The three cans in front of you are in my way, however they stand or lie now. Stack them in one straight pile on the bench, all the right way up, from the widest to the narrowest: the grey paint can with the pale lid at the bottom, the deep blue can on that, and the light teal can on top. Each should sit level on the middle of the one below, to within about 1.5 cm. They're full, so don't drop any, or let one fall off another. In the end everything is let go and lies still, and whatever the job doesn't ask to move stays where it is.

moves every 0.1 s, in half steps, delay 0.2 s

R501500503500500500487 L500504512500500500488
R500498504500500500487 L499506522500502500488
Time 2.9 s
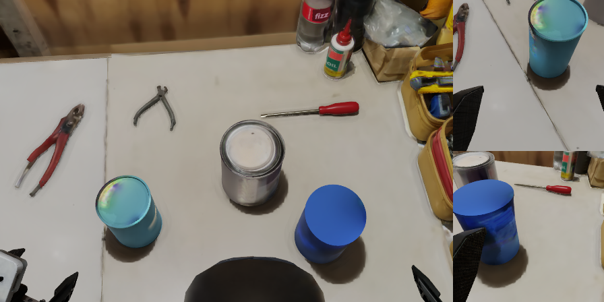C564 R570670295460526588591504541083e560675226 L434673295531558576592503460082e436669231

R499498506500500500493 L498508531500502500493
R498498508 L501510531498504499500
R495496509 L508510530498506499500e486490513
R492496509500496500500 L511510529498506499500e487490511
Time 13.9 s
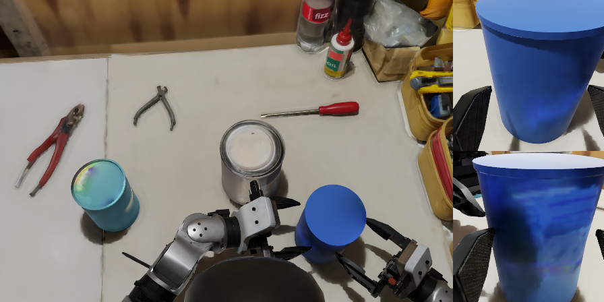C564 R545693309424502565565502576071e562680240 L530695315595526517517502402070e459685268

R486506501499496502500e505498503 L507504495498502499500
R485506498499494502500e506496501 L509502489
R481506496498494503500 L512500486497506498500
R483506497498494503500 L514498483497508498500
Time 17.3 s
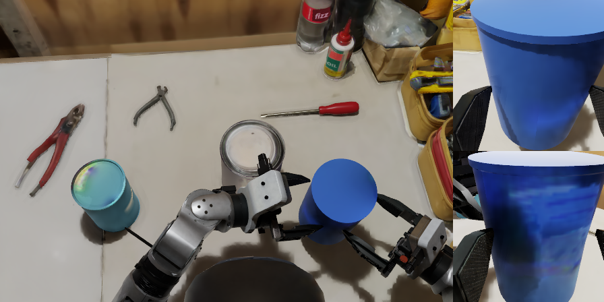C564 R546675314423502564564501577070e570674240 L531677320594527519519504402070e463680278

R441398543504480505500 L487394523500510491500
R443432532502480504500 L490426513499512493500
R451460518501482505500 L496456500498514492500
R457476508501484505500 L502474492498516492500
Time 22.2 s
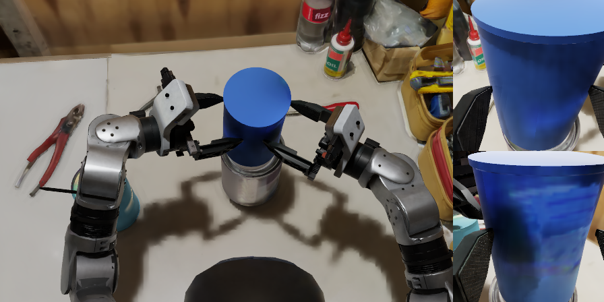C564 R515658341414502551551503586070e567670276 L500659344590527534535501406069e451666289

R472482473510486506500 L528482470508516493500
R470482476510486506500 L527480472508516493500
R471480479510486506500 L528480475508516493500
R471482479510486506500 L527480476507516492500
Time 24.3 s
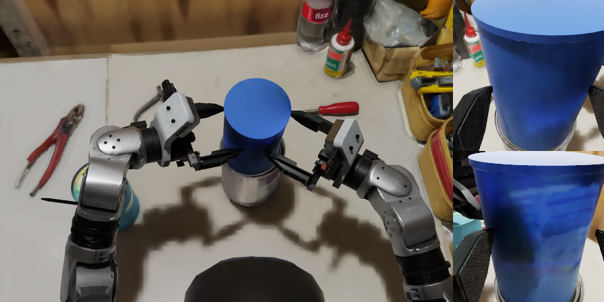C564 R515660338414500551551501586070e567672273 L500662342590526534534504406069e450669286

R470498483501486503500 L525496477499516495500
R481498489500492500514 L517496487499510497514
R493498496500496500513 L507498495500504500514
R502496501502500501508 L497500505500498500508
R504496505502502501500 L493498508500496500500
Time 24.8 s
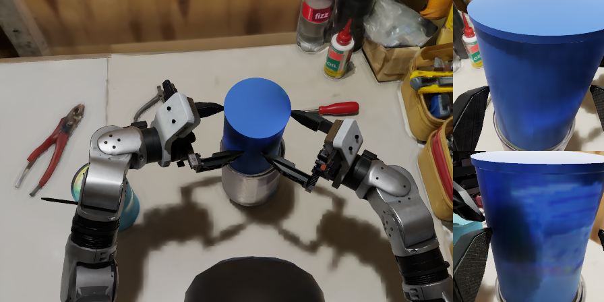C564 R514661338413500550550502587078e566672272 L500662342591526533533504406078e450669287

R509494500 L489496503
R515488497 L482494499
R520486489 L471492495
R522482482 L466492492500496500500
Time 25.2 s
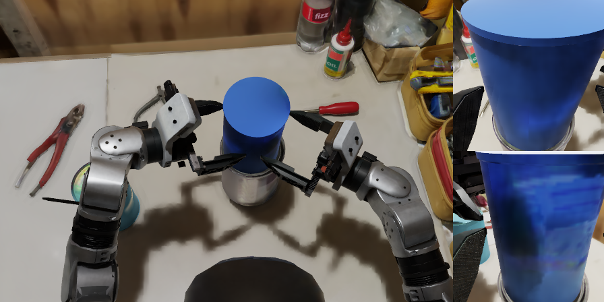C564 R515661338413500550550502587082e566672272 L500662342591526533533504406082e450669287

R523482481 L466492490
R522482482503498499500 L466492490
R510488478503496499500 L470498492501494498500
R500496475503494499500 L473504494501490498500
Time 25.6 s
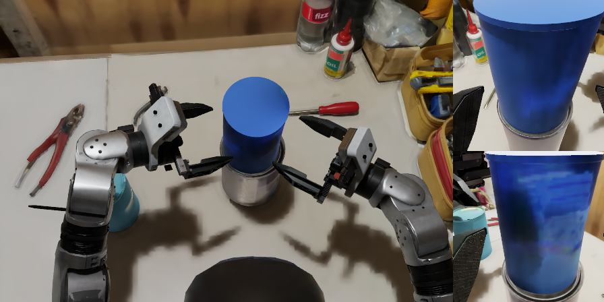C564 R519661335414501550550503586082e569672269 L495662340590527534535504406082e447669285

R493502471503492499500 L478506494501490498500
R493502471503492499500 L477506496500490500500
R492502470504492500500 L474508497500488500500
R492502470504494500500 L474510497500488500500
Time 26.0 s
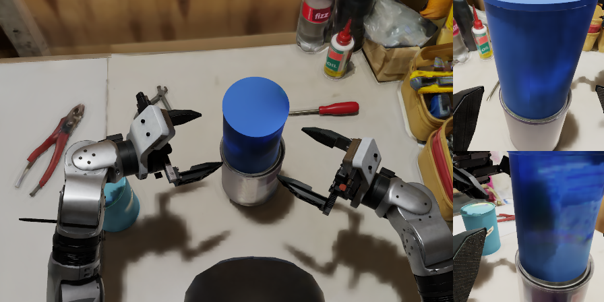C564 R520662330412502547547504588082e571672265 L491663338589526538538504408082e445671281

R493502473504494500500 L474510497503488499500
R494500478504494498500 L479506497503490499500
R488500481504494498494 L482504499503492499494
R483504481502494497494 L484504500500492500494
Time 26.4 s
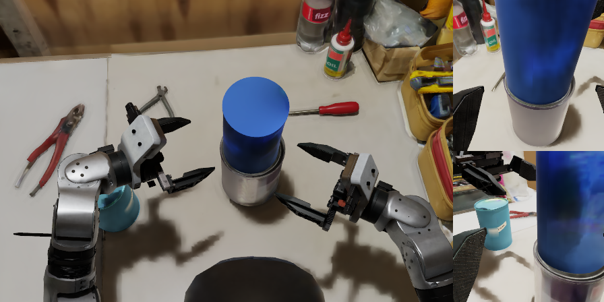C564 R519664324410502543543504590082e571673261 L487665337586526543544504410082e444673278

R477510480502494497487 L481508501500492500487
R475512479502494497487 L479510500500492500487
R475512479502494497492 L479510500500492500492
R475512479503496495500 L482508499500492500500
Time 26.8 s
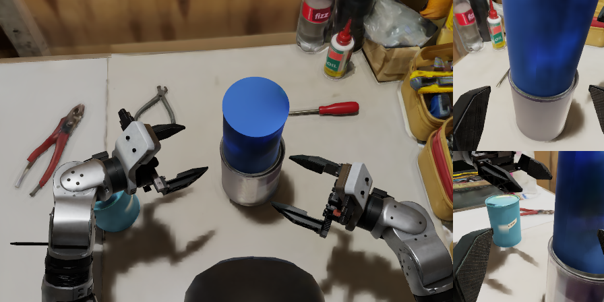C564 R516665321408503539540503592073e572673260 L485666337585526546547505412072e444674276

R474512481501494494500 L481508501500490500500
R478510483502496497500 L484508500500492500500
R476510486500496496500 L481506501500492500500
R472510489500496496500 L479506500500494500500
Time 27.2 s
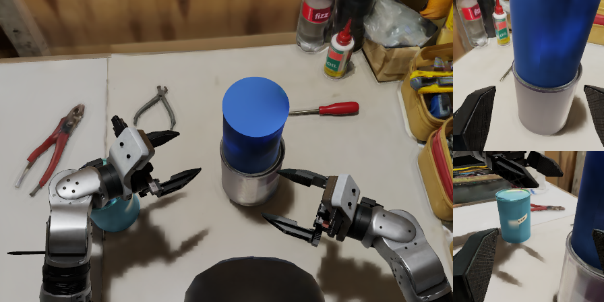C564 R512667317407506536536502593065e571674258 L483669336583526550551504414064e443676273

R466510490500494496500 L479506500500492500500
R466510490500494496500 L479506500500492500500
R466512490500494496500 L478506499500494500500
R466512490502496497500 L478506499500494500500
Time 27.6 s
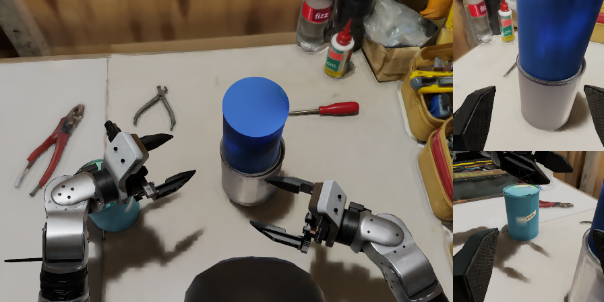C564 R508669314406508533533502594065e570674259 L480670336581525553553504416064e443676271

R466510490502496497500 L478506499500494500500
R470508492502496497500 L479508500500492500500
R468506496503494495500 L478506499499494502500
R467506497501494494500 L476504498
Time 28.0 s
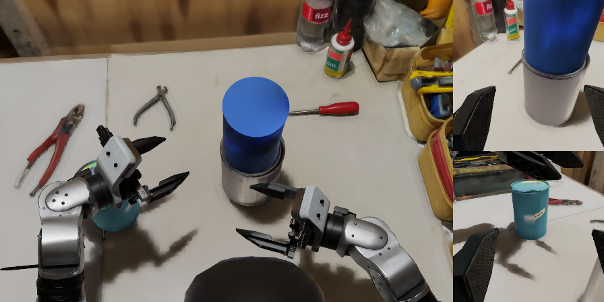C564 R503672312405510530531503595065e568676260 L477671335580525555556504417064e442677269

R464508498500496496500 L474504497499494502500
R463510500500496496500e474514517 L472508496498494499500
R462508499500496496500 L472508496498494499500
R465510501501496494500 L474504497
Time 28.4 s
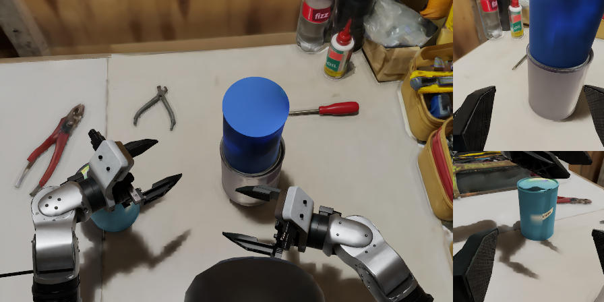C564 R497673312405512527528503596065e566676263 L474671334578525557558504419064e441677267

R465512501499496493500 L472506496499494502500
R469510501 L476506498
R468508505500496496500 L472506496498494499500
R468508507 L471504495
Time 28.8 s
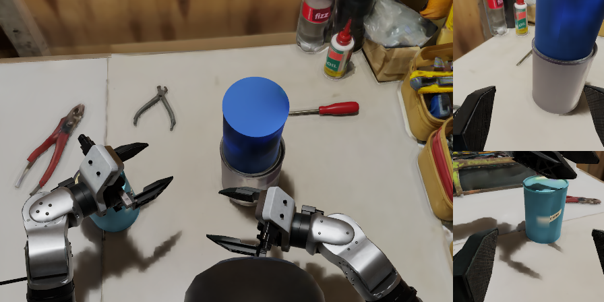C564 R491675311404515524525502597065e563678266 L471672334577525559560504420064e441678265

R465508510500496496500 L466508492
R465508510500498496500 L466506492
R465508510501496494500 L466506492497496501500
R463508509501496494500 L466506492
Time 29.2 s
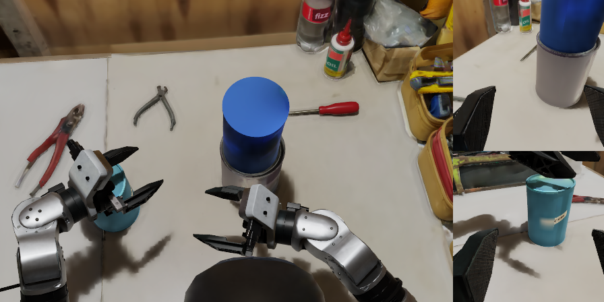C564 R486676312404517522523503597065e559678269 L467673332576525560561504421064e440678263

R463508509501496494500 L466506490498494499500
R468508507 L470506492
R472506509500498496500 L468506491
R470504513 L466508490
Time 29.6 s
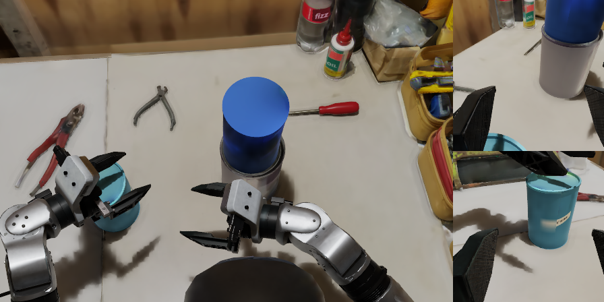C564 R481678314404521520521502598065e556678273 L462674331575525561563503422064e439677261

R469502514502498497500 L462508490
R469502514 L462508490
R469502514502498497500 L460508489498496499500e480484482
R467500513502496497500 L461508487e478482478
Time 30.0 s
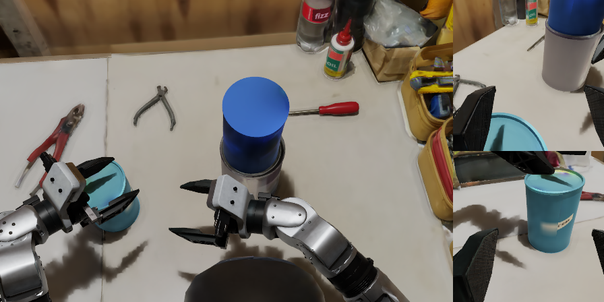C564 R477679316404523519520503598065e552678276 L457676329575525562563503422064e438677259

R468500512 L463506488
R471500511502498497500 L471506490
R473500510 L466508490
R472498512 L463508488
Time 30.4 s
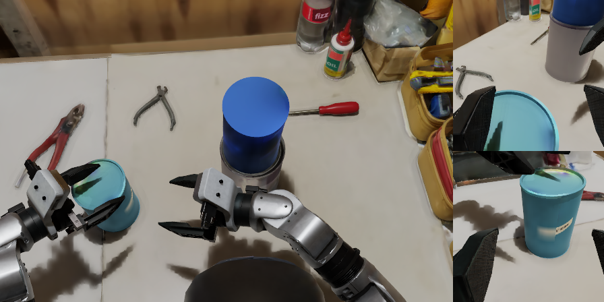C564 R473680318405525518519504598065e549677279 L452677328574525562564503423064e435675256

R472498512504498498500 L460508486e481480485
R472496512505498499500 L461508487e479478484
R475496511 L466506487
R476496509505498499500 L469506489
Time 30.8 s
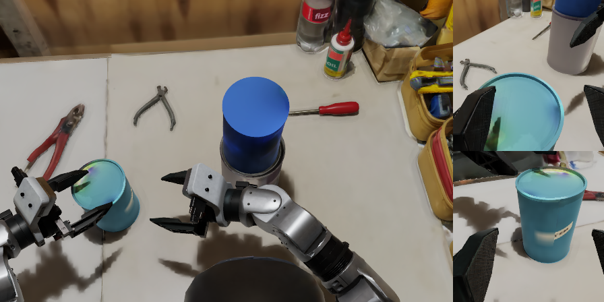C564 R469682320405526517519504598065e545676282 L447679325574525562564502423064e434674255

R477494508 L469506489
R477494508 L470504492
R478492506503496499500 L470504492e484478491
R481492505 L474502492497496501500e483476490
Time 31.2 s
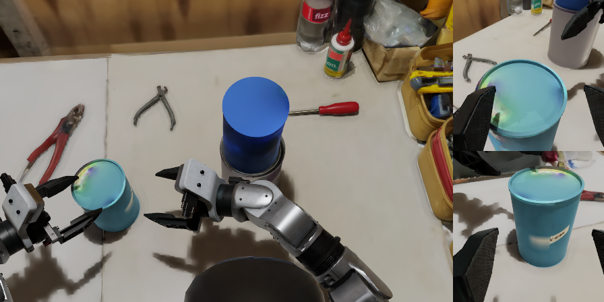C564 R467682322405527518520504598065e543675283 L443681324575524562563502423064e432672254

R482492504 L479502493
R483490502 L482502495
R483490502505498499500 L478502494
R483490502507498499500 L480500495
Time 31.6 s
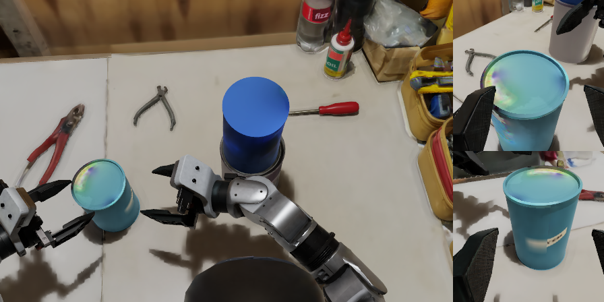C564 R465683324406528517519505598065e541674284 L440682323574525562564501423064e430669253

R483490502505498499500 L480500495e487480495
R485490503504498500500 L480500495e485478494
R486488501504496500500 L482500495
R486488501504496500500 L484500496
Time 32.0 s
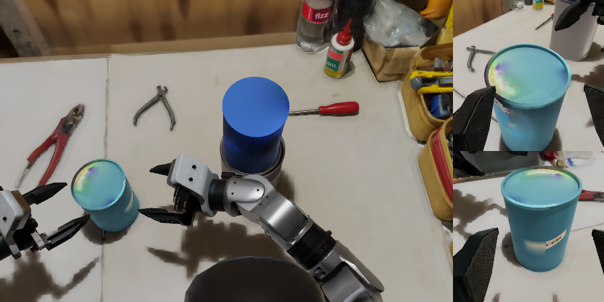C564 R464683324406529517519504598065e540674285 L438682322574525562563501423064e430669253

R484488500506496501500 L481500496
R484488500506498501500 L480500495
R484488500506498501500 L481498496
R484488500504498500500 L481498496e488480498
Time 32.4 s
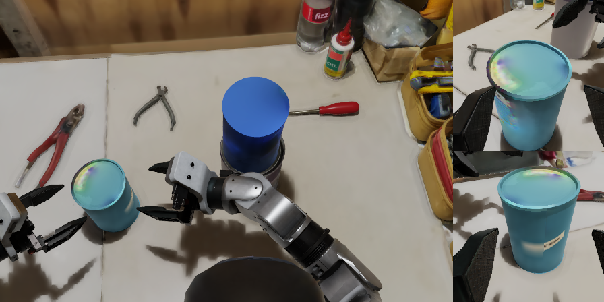C564 R464684325406529517519504598065e539673285 L437683321575525562564501423064e429667253

R484488500504496500500 L481498496e488478498
R484488500505496499500 L481500496
R485488503506498501500 L481502496
R485488498506496501500 L481498496
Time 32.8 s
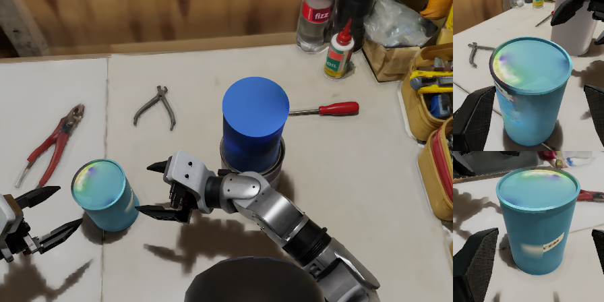C564 R463684326406529517519504598065e538673286 L436683321575526561563501422064e428665253

R486488497506496501500 L486496497
R488488498504496500500 L488494498
R488486498504496500500 L488494498
R488486498504498500500 L488494500
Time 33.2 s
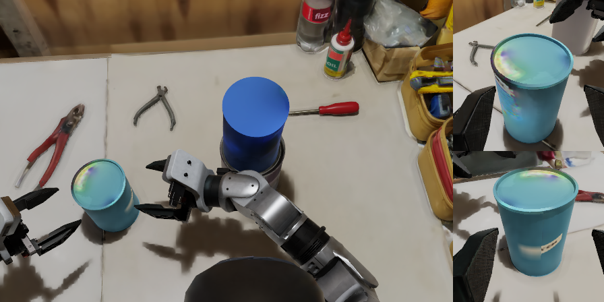C564 R463684326406529518520504598065e538673286 L435684320575525562564501423064e428665253

R492492498 L488494500
R495496497 L491496500
R497496498 L494498499
R497496498 L496498500
